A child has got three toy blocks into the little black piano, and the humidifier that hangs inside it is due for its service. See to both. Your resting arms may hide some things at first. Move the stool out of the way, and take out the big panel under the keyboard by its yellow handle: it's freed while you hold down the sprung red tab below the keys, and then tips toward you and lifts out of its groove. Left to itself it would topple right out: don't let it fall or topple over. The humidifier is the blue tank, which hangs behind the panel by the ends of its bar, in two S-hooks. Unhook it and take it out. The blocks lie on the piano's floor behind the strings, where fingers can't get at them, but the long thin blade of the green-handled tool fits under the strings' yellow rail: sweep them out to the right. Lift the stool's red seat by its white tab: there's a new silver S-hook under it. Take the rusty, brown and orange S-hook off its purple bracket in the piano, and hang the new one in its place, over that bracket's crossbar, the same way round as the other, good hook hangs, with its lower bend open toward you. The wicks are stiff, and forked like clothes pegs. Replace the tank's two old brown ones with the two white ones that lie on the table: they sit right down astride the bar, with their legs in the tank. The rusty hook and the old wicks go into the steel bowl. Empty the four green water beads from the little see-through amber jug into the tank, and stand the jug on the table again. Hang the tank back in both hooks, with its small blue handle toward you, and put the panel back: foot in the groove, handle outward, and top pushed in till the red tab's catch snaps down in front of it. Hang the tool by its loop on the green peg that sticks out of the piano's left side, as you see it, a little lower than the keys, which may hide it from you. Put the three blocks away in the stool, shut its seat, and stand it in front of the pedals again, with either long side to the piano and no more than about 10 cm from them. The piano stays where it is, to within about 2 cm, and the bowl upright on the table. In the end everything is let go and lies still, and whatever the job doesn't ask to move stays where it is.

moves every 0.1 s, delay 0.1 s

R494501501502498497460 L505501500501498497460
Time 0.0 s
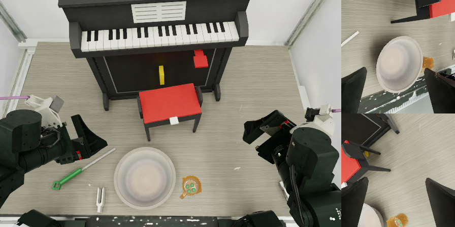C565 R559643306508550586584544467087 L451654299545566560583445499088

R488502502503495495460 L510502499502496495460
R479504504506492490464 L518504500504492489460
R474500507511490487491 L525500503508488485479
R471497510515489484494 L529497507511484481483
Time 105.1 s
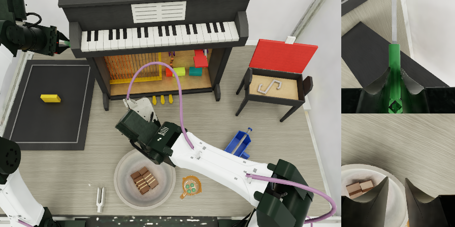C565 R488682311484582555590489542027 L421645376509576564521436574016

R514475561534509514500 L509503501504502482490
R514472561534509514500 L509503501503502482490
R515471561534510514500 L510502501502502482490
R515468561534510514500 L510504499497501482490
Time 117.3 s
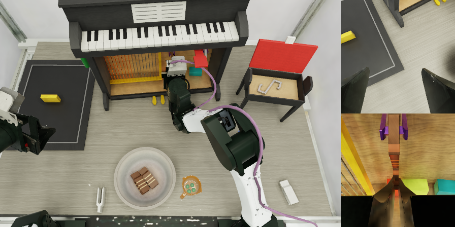C565 R502685386491504599600498509007 L417646311534549580592501460079

R500494499
R500490498
R501487498
R501484497
R502481496
R502478496
R501477495
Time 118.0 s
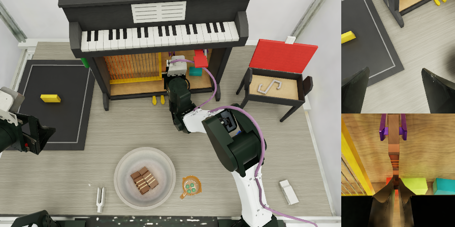C565 R502684385491505599600498510007 L417646311534549580592501460079

R500475495
R500476495
R499479496
R498483497
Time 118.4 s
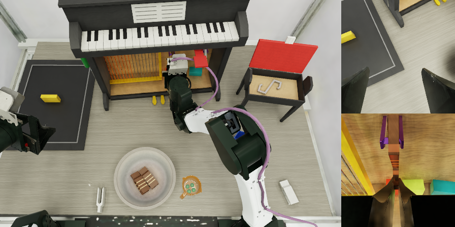C565 R503681385491505599600497510007 L417646311534549580592501460079

R498486497
R498487498
R498486498
R498486498
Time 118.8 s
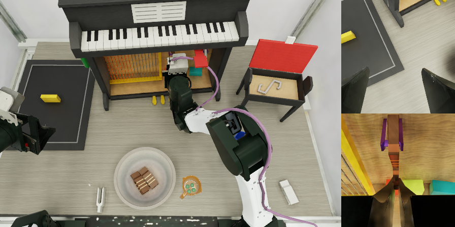C565 R503681384490505599599497510007 L417646311534549580592501460079

R498486498
R499489498
R500496499
R501502500
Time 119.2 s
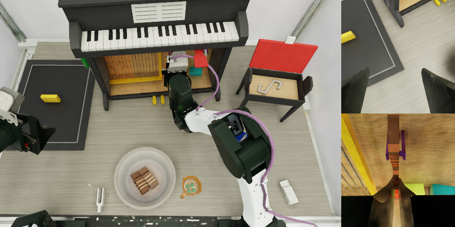C565 R502676384490503599599498510008 L417646311534549580592501460079

R502505495
R503505489
R503504482
R502497479
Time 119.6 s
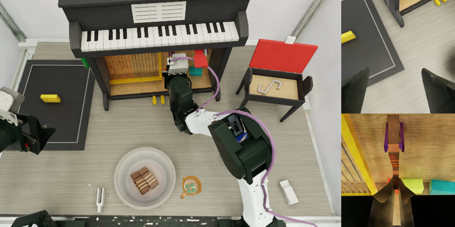C565 R503679382490506599599497510008 L417646311534549580592501460079

R502493473503500502493
R503493467504500503493
R503495461502500502493
R501496459500500502493
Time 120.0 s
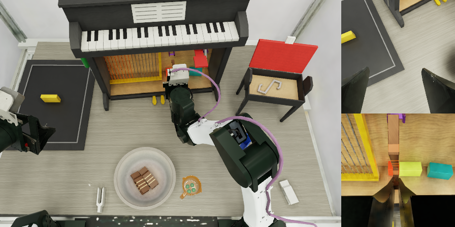C565 R504682371489509599599495511008 L417646311534549580592501460079

R500493468500500502493
R497491468495499501493
R495494467490498499493
R496499469488498497493
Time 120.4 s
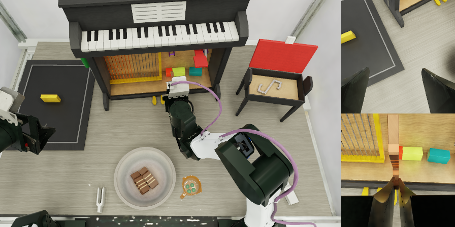C565 R503680359487511598599495514008 L417646311534549580592501460079

R494505464484496495493
R494514461480496492493
R497521465480497492493
R496521461478496491493
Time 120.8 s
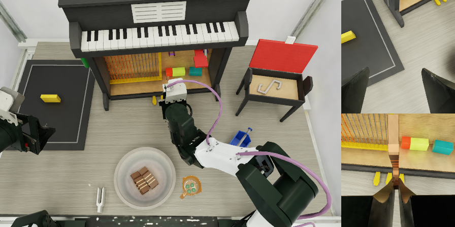C565 R499675349482522596598494520008 L417646311534549580592501460079

R497520460477496490493
R498518466480497491493
R494510464480496492493
R491506462479496493493
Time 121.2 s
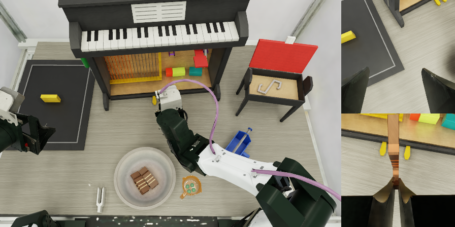C565 R498679337480540589596489526008 L417646311534549580592501460079

R492505467481497494493
R491505462480496494493
R493507459479496493493
R495508464481496493493
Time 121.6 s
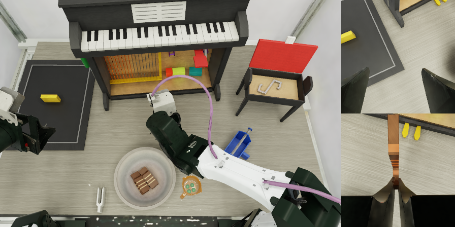C565 R495679326479555581594488533008 L417646311534549580592501460079

R493506460480496493493
R494505457479496492493
R494503463481497493493
R493504460480496493493
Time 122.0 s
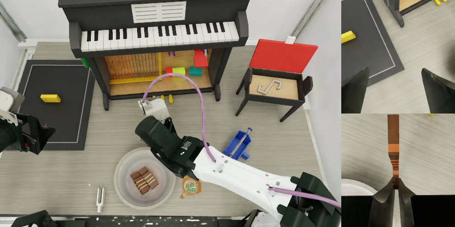C565 R493679315478569569591488540008 L417646311534549580592501460080

R496508457478496491493
R497510462480497491493
R495512458478496490493
R496515455477496489493
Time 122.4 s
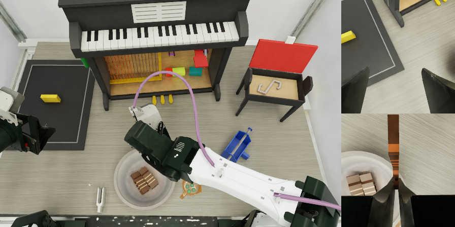C565 R490677304478579557588491547008 L417646311534549580592501460080

R497515460479497489493
R496513458479496489493
R497512460479497489493
R497511462480497489493
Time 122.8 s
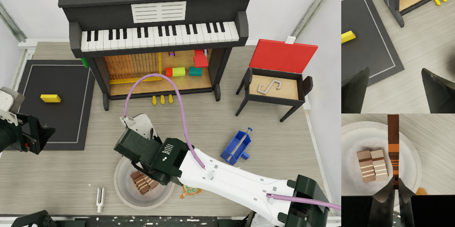C565 R488678292480589542585494553008 L417646311534549580592501460080

R499511471484498491493
R501510474486499491493
R501509477487500492493
R498508479488500493493
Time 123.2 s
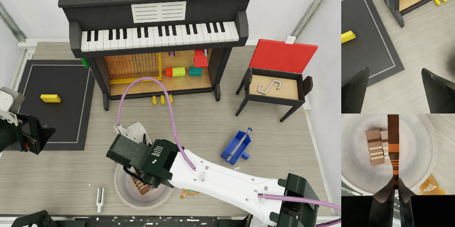C565 R487679284483594530582496557008 L417646311534549580592501460080

R497509481489499493493
R499509483490500493493
R499508485490500493493
R499508486491500493493
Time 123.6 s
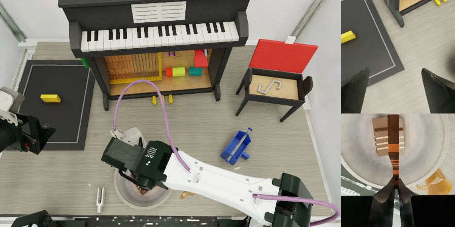C565 R486679279485596523581498559008 L417646311534549580592501460080

R498508486491500493493
R499508487492500494493
R500508490493500494493
R501508493494501495493
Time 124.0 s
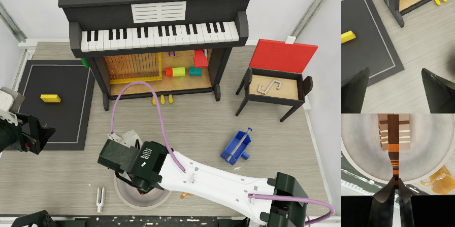C565 R485679276487597519580500560008 L417646311534549580592501460080

R500508496495501495493
R499508497496501495493
R500508497496502495493
R500508497496502495493
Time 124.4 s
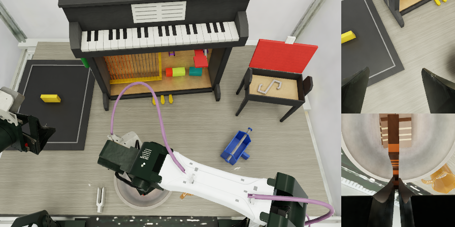C565 R485679275487598517580500560008 L417646311534549580592501460080

R501507497497501496493
R501504498498501497493
hold
hold
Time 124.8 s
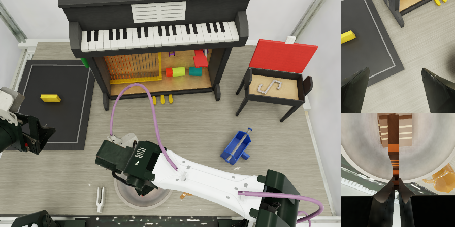C565 R486681275491599514581499559008 L417646311534549580592501460080

hold
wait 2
R501511499
R502521498
R502531498
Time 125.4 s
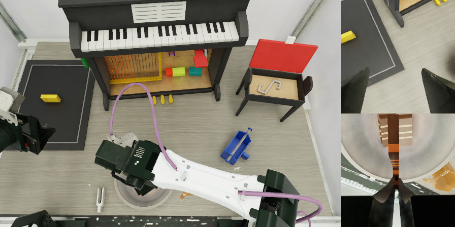C565 R485681275491599514581499559008 L417646311534549580592501460080

R502535498
R499531500
R496523501
R496520502
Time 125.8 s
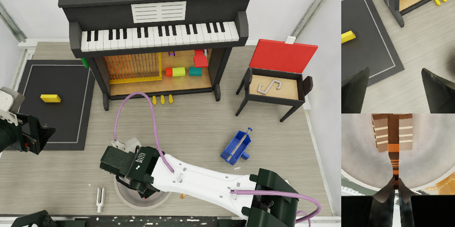C565 R487689274493599514581498559008 L417646311534549580592501460080

R497519501
R499519501
R500519500
R500517500
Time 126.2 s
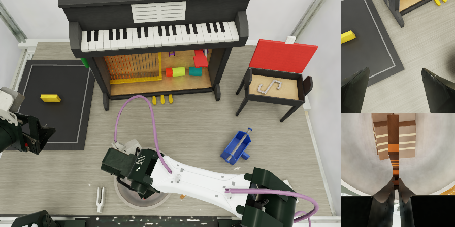C565 R486693274491599514581499559008 L417646311534549580592501460080

R500517500
R501517500
R502515499
R502512499
